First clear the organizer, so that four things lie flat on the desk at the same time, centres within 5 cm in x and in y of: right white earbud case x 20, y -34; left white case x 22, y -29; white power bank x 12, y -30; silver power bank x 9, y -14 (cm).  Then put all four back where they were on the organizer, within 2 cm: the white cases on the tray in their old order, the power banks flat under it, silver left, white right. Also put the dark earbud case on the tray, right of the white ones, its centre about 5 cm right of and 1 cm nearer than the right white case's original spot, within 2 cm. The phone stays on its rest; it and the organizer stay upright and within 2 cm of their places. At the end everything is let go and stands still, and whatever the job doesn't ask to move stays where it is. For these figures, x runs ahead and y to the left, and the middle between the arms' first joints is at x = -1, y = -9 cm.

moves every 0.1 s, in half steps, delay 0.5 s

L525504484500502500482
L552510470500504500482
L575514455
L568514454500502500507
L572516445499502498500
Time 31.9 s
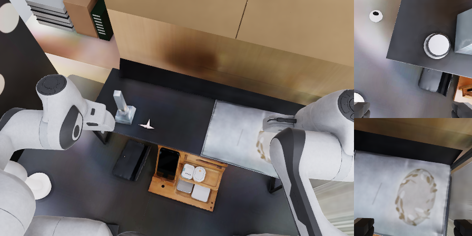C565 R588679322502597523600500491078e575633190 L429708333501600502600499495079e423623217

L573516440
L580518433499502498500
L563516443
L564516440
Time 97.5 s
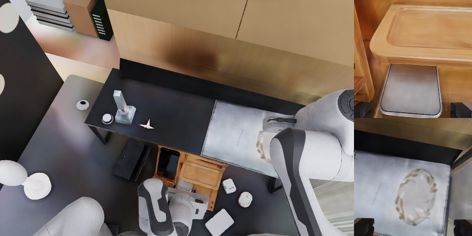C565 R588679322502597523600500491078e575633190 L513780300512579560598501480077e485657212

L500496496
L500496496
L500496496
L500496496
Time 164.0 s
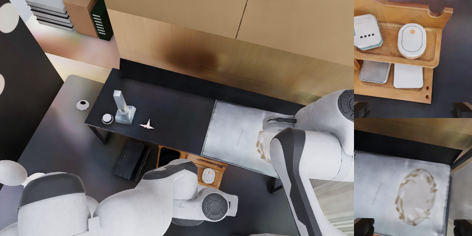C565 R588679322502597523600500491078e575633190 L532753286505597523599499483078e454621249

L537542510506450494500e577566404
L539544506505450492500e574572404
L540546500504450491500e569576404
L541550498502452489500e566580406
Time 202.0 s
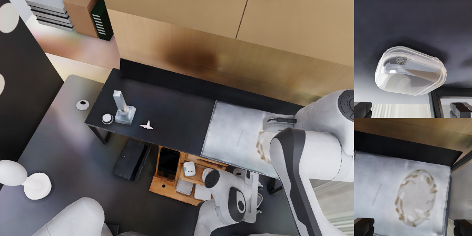C565 R588679322502597523600500491078e575633190 L589773289575565488519497598076e493689206

L485492498
L490492495
L493492493
L498494494
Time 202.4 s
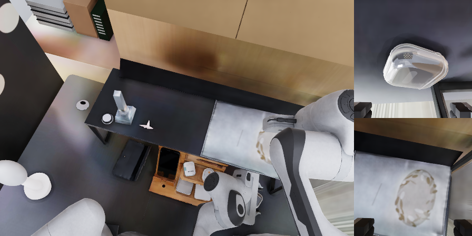C565 R588679322502597523600500491078e575633190 L588771287575566489521493598076e491688203

hold
hold
hold
L502504503
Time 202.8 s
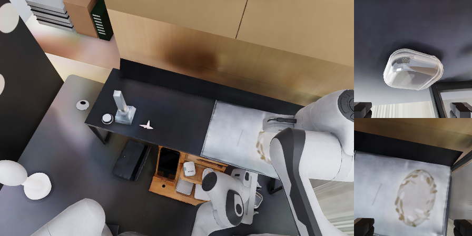C565 R588679322502597523600500491078e575633190 L586771288575566490521491597076e491688202

L502504503
L502504503
L502504503
L502504503
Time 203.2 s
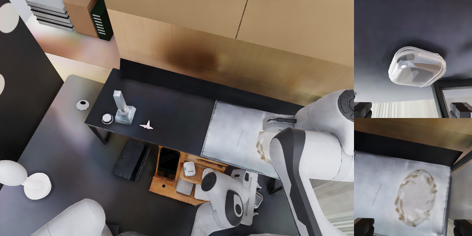C565 R588679322502597523600500491078e575633190 L586770287575566489522491597076e490686202

L502504503
L502504503
L501502502
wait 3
L499504498e500498500
L491506496503504505500e500484504
L479508492506508513500e500462512
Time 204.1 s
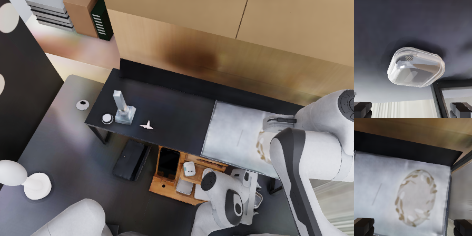C565 R588679322502597523600500491078e575633190 L586770287575565489522492597076e491686202

L464508485506512520500e498434520
L452502476505518523500e496404531
L443492465506524525500e492374543
L436480455505532523500e482352554
L432468446504540521500e474340564
L434458440503546519500e465338572
L435450439502548515500e458344576
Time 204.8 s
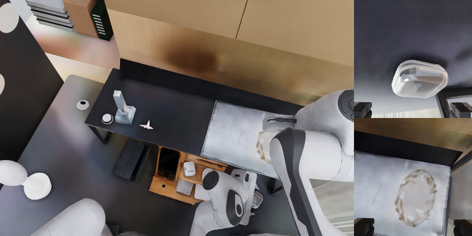C565 R588679322502597523600500491078e575633190 L583773286568572487529490595076e491684203

L442446442504550510500e452356578
L450446447503548505500e450374574
L457450454504544502500e450394567
L465458463503536501500e455416557
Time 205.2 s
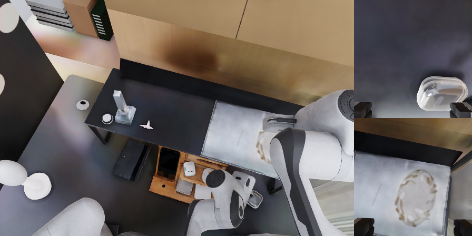C565 R588679322502597523600500491078e575633190 L574773281552583480548491588076e489670209

L472470475502524499500e466440543
L480482484501512497500e477462527
L486492492
L488498496
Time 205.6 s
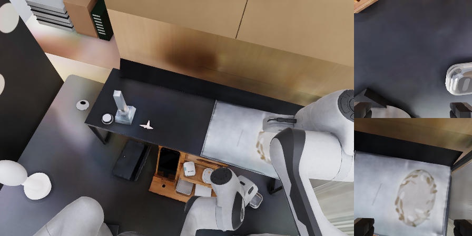C565 R588679322502597523600500491078e575633190 L567768274539588472568494573076e485653217

L490500499
L492500498
L494498499
L496496498
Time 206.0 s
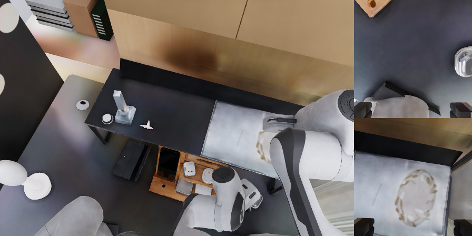C565 R588679322502597523600500491078e575633190 L564762270533588466579494561076e481644223

L497494499
L498496501
hold
hold
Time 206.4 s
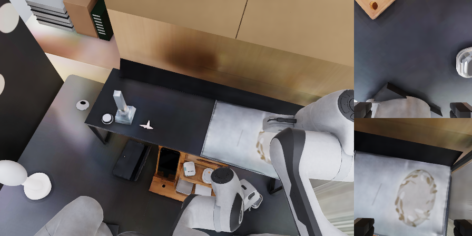C565 R588679322502597523600500491078e575633190 L563763270533588466579493560076e480643224

hold
hold
hold
L501504502501502502500e503504498
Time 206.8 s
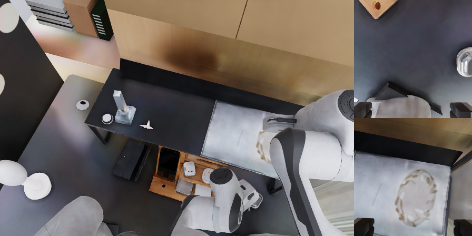C565 R588679322502597523600500491078e575633190 L562762269534588466579493561076e479642224

L499508506507506503500e506506501
L497514514514514508500e509508504
L498522523521520510500e515512509
L503526531526528512500e520514513
L510526539532536513500e526518519
L517528546535544514500e530522521
L525528551539550513500e534526524
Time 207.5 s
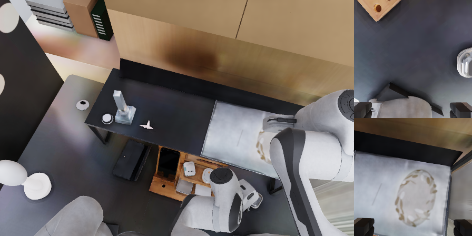C565 R588679322502597523600500491078e575633190 L562763270532589467580493559076e480642225

L533528552541556512500e536530527
L543530553542560511500e539534528
L551530551541562509500e542536528
L560530547540564508500e542540528
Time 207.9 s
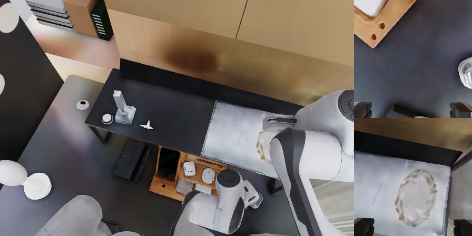C565 R588679322502597523600500491078e575633190 L559766273522594475588492547076e481643226

L567530543539566506500e543542530
L574532538538566504500e544546529
L577534532535562504500e543548527
L577534525532558501500e544550524
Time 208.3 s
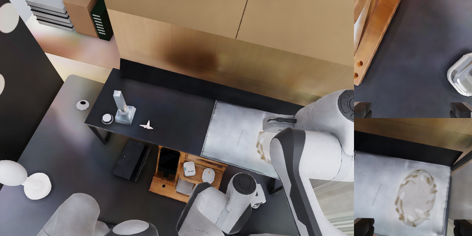C565 R588679322502597523600500491078e575633190 L562768281510599493599491513076e484644232

L574534519529554501500e541550524
L568534514525548498500e539548520
L559534510521540499500e535544518
L549532509516530499500e532540513
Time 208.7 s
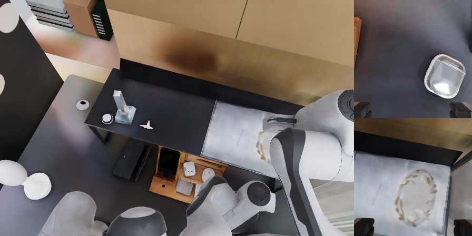C565 R588679322502597523600500491078e575633190 L571768286509599509597493476076e487645238

L535534511513520501500e529538508
L522534512508510502500e525534503
L515534512505504504500
L510534512
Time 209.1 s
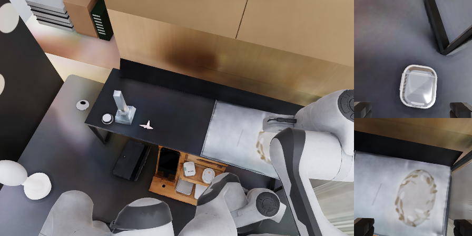C565 R588679322502597523600500491078e575633190 L581768287515597520586497449076e490648242

L509534514
L509534514
L506534513
L504528510
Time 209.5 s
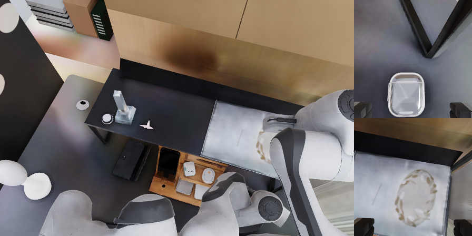C565 R588679322502597523600500491078e575633190 L585768287519596522579498439076e491649244

L502516503
L500504500
L499494498
L496490498
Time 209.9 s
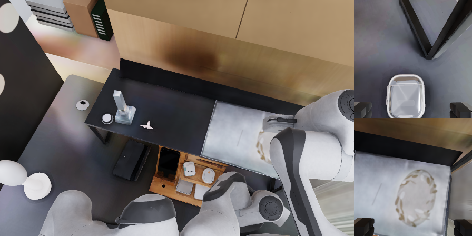C565 R588679322502597523600500491078e575633190 L585769287519596522579499438076e492650244

L496490498
L494492499
L494492499
L494492499
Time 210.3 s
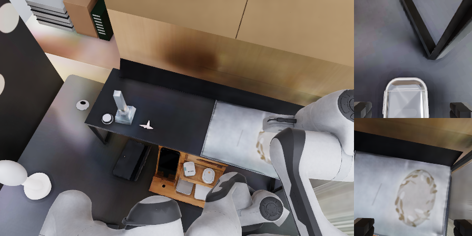C565 R588679322502597523600500491078e575633190 L586773288518595524578501438076e494654244

L494492499
L493492497
L493494497
L493498497
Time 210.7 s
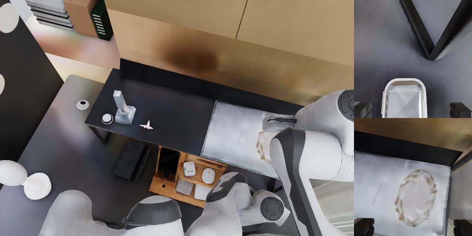C565 R588679322502597523600500491078e575633190 L587773288518596524579501439076e494654244

L493500497
L493502497
L493502497
L493500497
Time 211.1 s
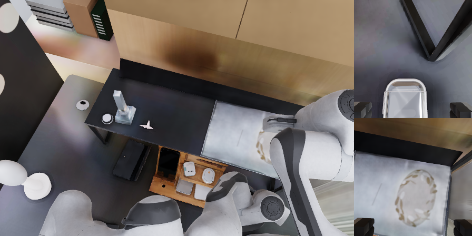C565 R588679322502597523600500491078e575633190 L587772289517596524579501439076e494653244

L496500498
hold
hold
hold
hold
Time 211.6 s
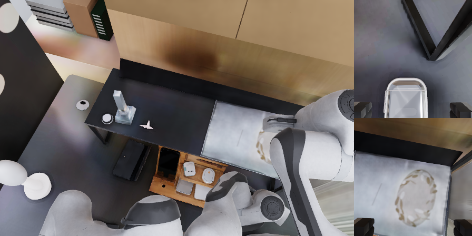C565 R588679322502597523600500491078e575633190 L586772288517596523579501439076e494653244

hold
L498506501
L496514500501498497500
L493520500
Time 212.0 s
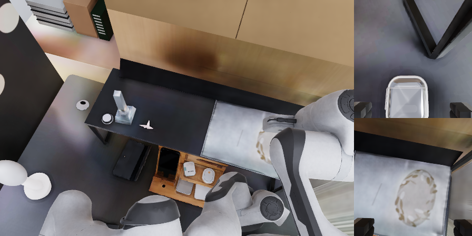C565 R588679322502597523600500491078e575633190 L585772288517596523579501439076e493653244

L490526499
L493532500
L497536499
L503534498
L508536497
L512538500
L512542500
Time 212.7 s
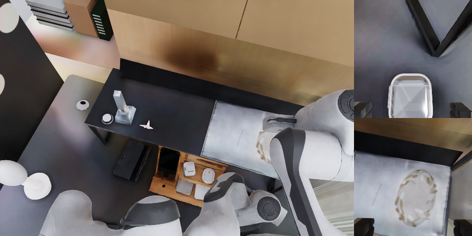C565 R588679322502597523600500491078e575633190 L584773288517596524580500439076e493653244

L513540501
L514542503
L515542502
L517538504
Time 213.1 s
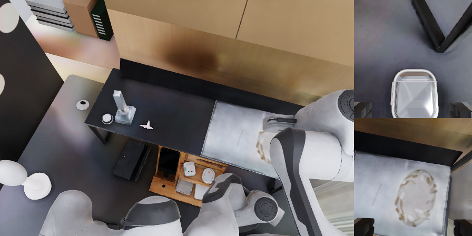C565 R588679322502597523600500491078e575633190 L582775288517596524580501440076e494653244

L518532503
L519528504
L519524504
L519524504
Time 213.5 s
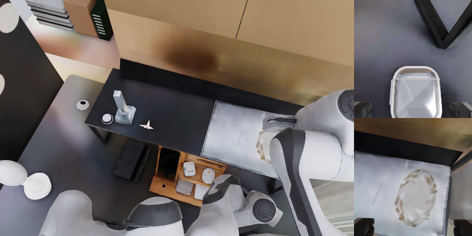C565 R588679322502597523600500491078e575633190 L582778288517596524580501440076e494654243

L519524504
L519522504
L518518505
L514510503
